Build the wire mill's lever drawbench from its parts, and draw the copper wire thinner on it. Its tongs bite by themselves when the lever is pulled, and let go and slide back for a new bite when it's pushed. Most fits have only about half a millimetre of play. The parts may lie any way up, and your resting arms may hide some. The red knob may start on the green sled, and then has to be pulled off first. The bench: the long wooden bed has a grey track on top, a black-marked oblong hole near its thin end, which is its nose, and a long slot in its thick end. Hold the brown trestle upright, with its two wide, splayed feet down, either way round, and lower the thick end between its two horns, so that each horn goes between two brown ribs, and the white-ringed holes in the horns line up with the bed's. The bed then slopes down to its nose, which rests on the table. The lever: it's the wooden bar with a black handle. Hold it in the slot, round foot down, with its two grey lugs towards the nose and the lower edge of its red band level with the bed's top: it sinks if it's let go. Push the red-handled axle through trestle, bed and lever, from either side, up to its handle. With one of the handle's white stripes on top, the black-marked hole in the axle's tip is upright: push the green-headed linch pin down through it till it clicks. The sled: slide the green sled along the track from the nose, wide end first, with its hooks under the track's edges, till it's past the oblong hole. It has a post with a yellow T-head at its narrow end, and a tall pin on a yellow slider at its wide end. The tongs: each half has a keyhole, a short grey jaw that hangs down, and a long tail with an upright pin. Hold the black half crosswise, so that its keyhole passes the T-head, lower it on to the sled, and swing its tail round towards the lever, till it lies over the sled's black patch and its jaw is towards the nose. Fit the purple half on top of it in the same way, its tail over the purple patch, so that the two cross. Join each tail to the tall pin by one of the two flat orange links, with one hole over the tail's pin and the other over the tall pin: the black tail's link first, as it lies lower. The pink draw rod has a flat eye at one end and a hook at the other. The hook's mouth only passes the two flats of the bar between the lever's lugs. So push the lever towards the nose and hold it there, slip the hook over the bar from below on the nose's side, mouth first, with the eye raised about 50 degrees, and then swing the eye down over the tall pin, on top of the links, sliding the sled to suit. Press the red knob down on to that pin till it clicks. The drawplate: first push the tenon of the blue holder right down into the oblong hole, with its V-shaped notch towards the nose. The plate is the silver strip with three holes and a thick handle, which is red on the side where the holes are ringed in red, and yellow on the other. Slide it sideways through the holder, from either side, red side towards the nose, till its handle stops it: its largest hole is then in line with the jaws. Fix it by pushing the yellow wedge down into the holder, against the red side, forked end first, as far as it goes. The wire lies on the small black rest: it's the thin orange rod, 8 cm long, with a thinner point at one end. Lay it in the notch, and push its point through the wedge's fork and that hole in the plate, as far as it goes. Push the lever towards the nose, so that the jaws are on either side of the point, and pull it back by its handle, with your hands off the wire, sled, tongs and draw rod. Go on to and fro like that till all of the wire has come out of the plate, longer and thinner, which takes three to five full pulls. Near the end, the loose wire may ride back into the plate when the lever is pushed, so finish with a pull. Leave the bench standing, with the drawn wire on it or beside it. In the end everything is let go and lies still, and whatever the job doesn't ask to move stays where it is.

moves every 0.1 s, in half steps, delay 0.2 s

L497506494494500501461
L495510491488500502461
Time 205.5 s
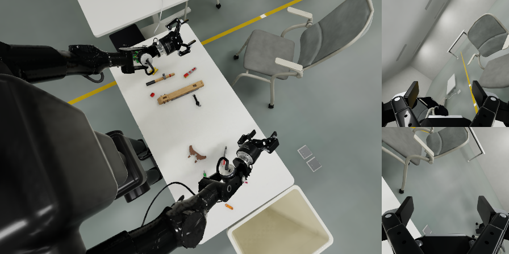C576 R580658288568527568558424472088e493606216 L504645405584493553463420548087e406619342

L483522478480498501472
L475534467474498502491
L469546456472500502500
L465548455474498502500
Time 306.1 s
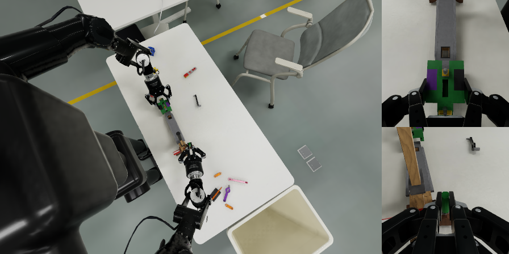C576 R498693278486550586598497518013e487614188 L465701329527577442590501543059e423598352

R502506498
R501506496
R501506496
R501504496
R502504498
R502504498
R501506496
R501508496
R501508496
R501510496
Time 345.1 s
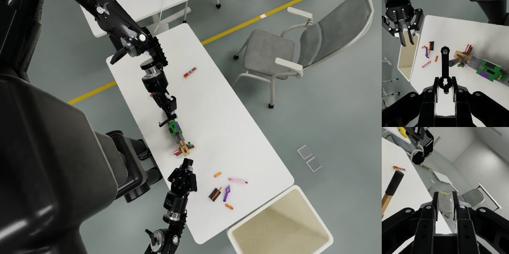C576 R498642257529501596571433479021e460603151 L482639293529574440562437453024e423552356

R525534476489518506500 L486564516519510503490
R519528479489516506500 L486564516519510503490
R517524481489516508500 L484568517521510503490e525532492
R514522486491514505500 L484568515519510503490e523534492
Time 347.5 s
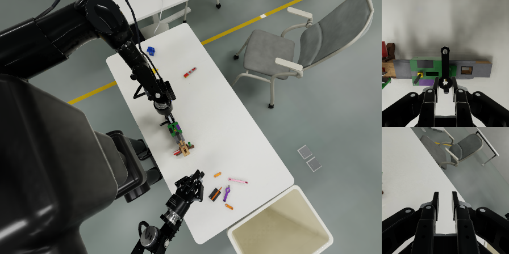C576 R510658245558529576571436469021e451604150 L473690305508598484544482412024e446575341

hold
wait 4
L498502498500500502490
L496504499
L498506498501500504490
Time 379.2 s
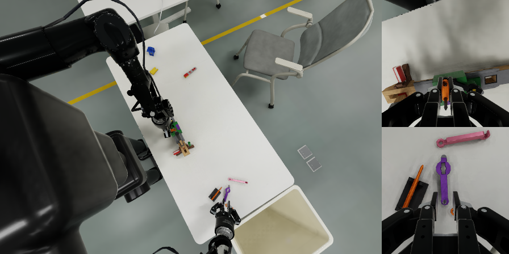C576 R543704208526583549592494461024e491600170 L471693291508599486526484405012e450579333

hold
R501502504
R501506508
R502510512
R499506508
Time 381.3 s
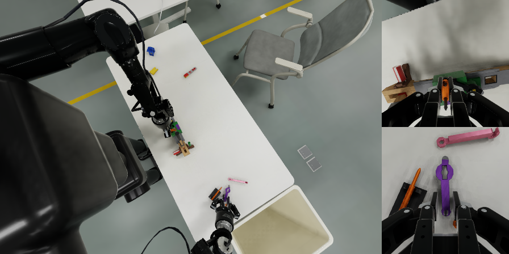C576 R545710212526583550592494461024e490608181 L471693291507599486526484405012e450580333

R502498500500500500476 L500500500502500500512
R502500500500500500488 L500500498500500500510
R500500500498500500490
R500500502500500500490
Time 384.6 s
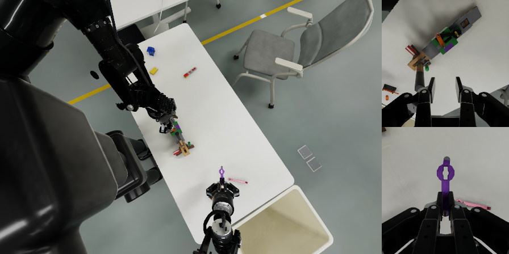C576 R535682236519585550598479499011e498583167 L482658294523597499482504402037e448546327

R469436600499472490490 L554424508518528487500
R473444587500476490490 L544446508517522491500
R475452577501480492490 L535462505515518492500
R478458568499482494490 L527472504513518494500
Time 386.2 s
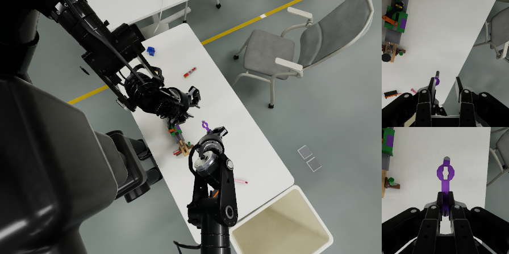C576 R518650285509585551578462550011e510571194 L503634299542589515443540428037e444535319

R491482532499486494490e501468534 L504508501504504501500
R490484528501488496490e501464534 L504506501
R497484521501492494490 L502504500502502500500
R498486516499492496490
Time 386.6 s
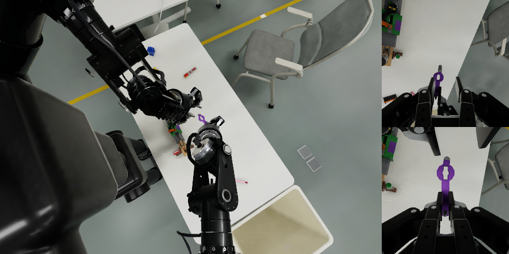C576 R515646291507586551571460558011e510567201 L504635299543588517440543432037e446537320

R496490515499490496490 L500502500502504500500e501508510
R496490517501490496490 L502502502e502510512
R496494511500494498490 L500504502
R498494510500494498490e497476519
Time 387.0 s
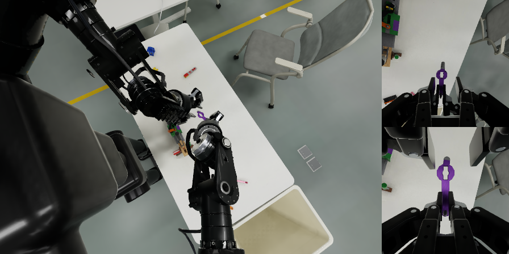C576 R515644294506585552566458562011e510563204 L504636299544588517439544434037e446538320

R496492513499492496490e495472523
R500488514501494496490
R498492510502496498490
R499496506
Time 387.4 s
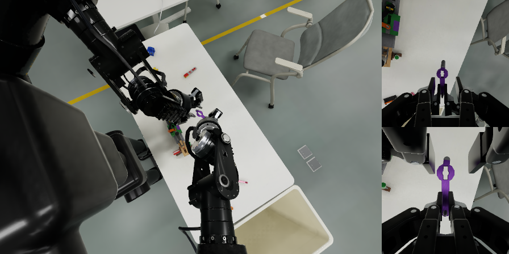C576 R514643295505586551563457565011e510560207 L504636299544588517439543433037e446538321

R499496506
R499498504e497490509
R499498504e497490509
R501496504
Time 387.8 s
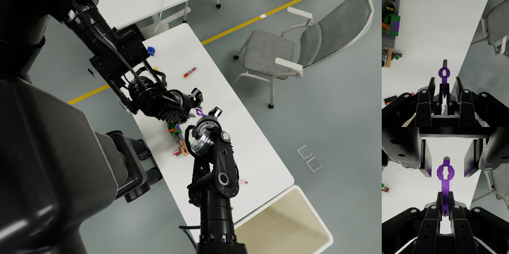C576 R514643297505585552562456566011e509560207 L504636299544588517439543434037e446539321

hold
hold
hold
L500506500
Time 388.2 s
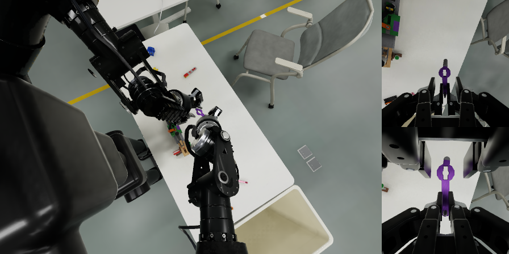C576 R514642297505585552561456566011e509558208 L504636299544588517439544434037e446539321

L502512500502498500500
L502512498
L502512498502498500500
L504514501502496500500
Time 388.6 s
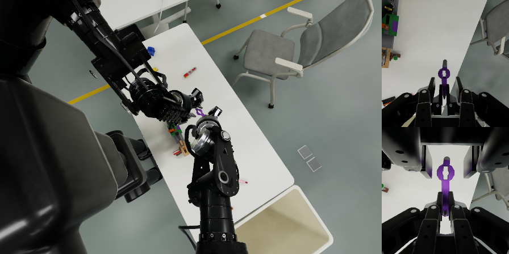C576 R514642297505585552561456566011e509558208 L505637300544588518440544434037e447540321

L504512499
L504512499
L504512501
L504514501
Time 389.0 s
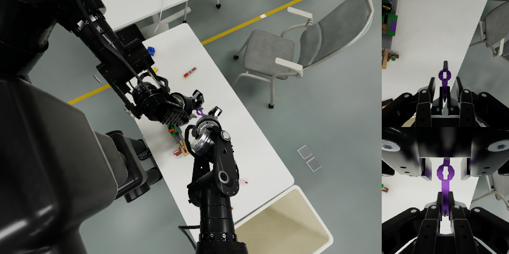C576 R514642297505585552561456566011e509558208 L506639300544587520441545433037e448541319

L504514501
L504512501
L504510501
L502506500
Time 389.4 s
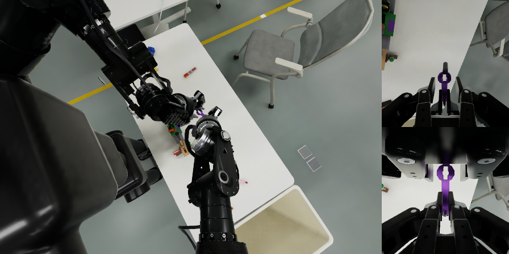C576 R514642297505585552561456566011e509558208 L507641300544587520441545433037e449543319

L500504498
hold
hold
L500502500500500500474
L500502500500500500474
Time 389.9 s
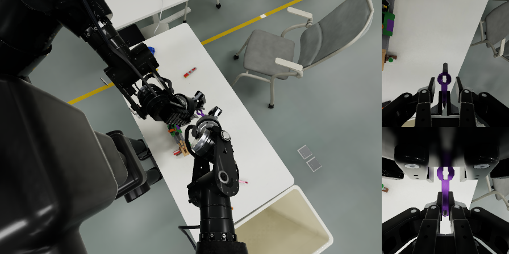C576 R514642297505585552561456566011e509558208 L507642300544587520441545433037e450544319

L500502500500500500483
L500500500500500500490
L500500500500500500490
L500500500500500500490
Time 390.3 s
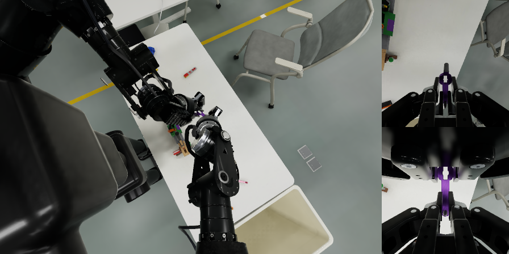C576 R514642297505585552561456566011e509558208 L507642300544588520441545433023e450544319

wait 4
L500500502500500500514
L500502502500500500505
hold
hold
hold
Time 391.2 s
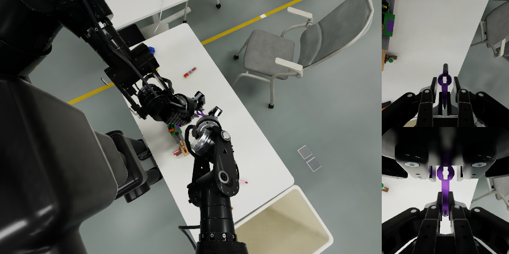C576 R514642297505585552561456566011e509558208 L507642301544588520441545433031e450544319

hold
L500500500500500500484
L500500500500500500484
L502500500500500500489
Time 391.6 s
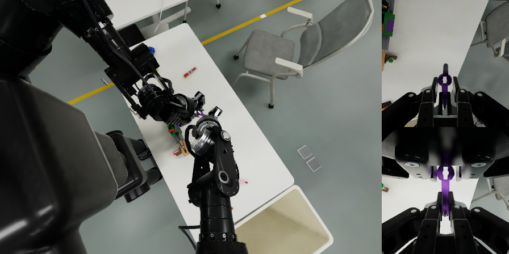C576 R514642297505585552561456566011e509558208 L507642301544588520441545433026e450544319

L502500500500500500489
L500500500502500500489
hold
hold
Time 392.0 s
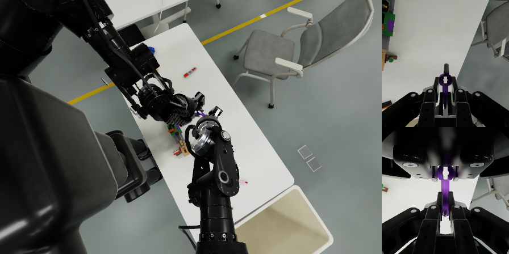C576 R514642297506585552561456566011e509558208 L507642300544588520441545433024e450544319

hold
hold
R498500500500498500516
R498500500500498500516
R500500500500500500513
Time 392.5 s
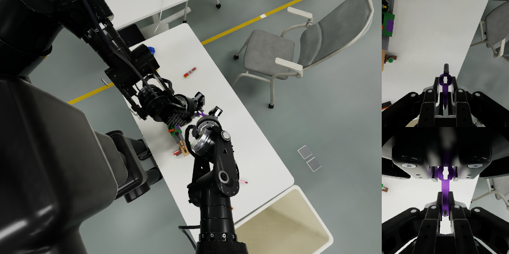C576 R514642297506585552561456566011e509558208 L507642300544587521441545433024e450544319

hold
hold
hold
hold
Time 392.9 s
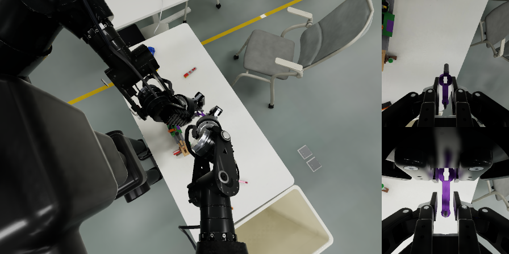C576 R514642297505585552561456566025e509558208 L507642300544587521441546434024e450544319

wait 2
R501484492
R499468482
R505460463499502494500
R506460446496502488500
R513484435496502484500e491462453 L500502500496496501490
R518508431496504484500e493476455 L498504500494494499490e500510516
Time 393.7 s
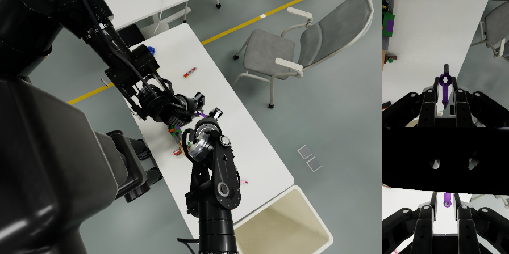C576 R513638293506586551561456566025e509555204 L507642300544587521441546434024e450544319

R517520427496504484500 L498504500494492499490e499512518
R511512452499502490500 L494506501494494501490
R511520452497502492500 L492508501492492501490
R515528441497502490500 L490510501490486501490
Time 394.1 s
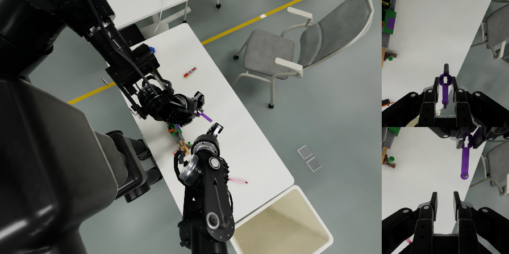C576 R516638279517586549556451567025e508550195 L507643300544588520444544430024e450545321

R516536429495504491500 L488512500488484502490
R511524452497504494500 L492508499492490499490
R509526454497502494500 L488514502490490500490
R514532443497502490500e495500479 L482520503488484502490
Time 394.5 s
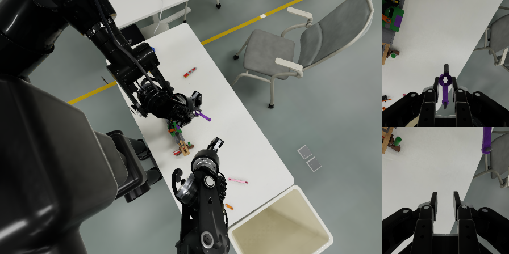C576 R519642270523585547553448567025e507551189 L506644301542589518449540424024e450546323

R514540429495504493500e494502475 L477522506486480502490e497500507
R510522456497502494500 L484514502490488501490e497492496
R510526456497502494500 L484514504492488501490
R514534445497502492500 L480520503488484500490
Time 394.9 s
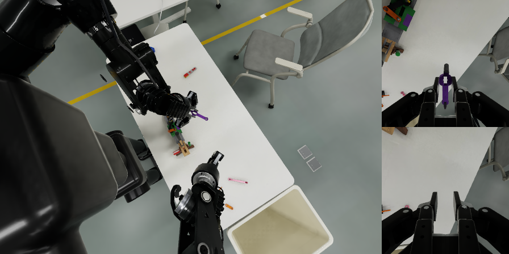C576 R521649258529585545550447568025e506552184 L502648301540590515458533416024e449547325

R514544431495504493500 L473528506486482502490
R507528454 L479520505490486501490e500496498
R507530452497502496500 L479522505490486501490e501494492
R514534445497502492500 L476522504490486501490
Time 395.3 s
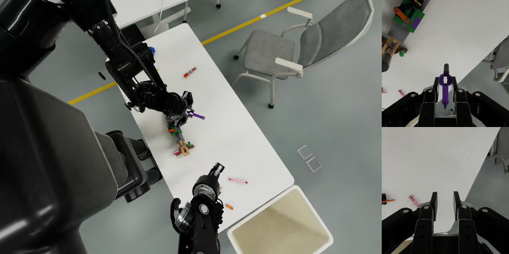C576 R524655249534584543548445569025e505554180 L499652302538592513467526409024e449548327

R516546429495504493500 L470528504488482504490
R511530454497504496500 L478522503490486503490
R509532450495504497500 L476524504490486503490
R514536445497502492500 L473530506488482502490e502504498
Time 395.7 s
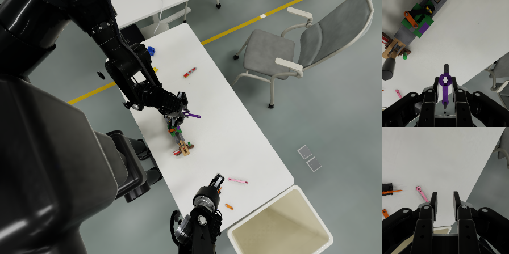C576 R526660240539582542545443569025e504557177 L495655302536593510476520405024e449548327

R514546431495504493500 L467536507486480504490e504504497
R509532452495502495500 L480520503492490501490
R507532452495502495500 L478524501492488501490
R514536445495502493500 L472532504490482503490
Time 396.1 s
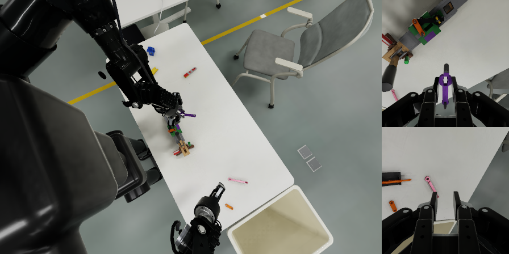C576 R529668230543581540543443570025e504561174 L489661303534594507487512401024e449550329

R512546429493504493500 L465538507487480506490
R507532452495502495500 L476526504490486503490e502508500
R505534453495502495500 L474528504490484503490e504510497
R512538448497502492500 L476532502490484503490
